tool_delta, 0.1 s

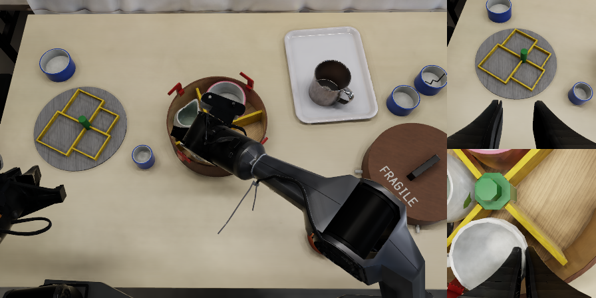R -28 763 307, 2 96 28, 93 8 -36, 5. L -331 605 201, -8 68 73, 100 1 9, 27. Camera 849, -1 93 37, 100 1 0

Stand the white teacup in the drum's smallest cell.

R495501513501500499495 L500500500500500500501
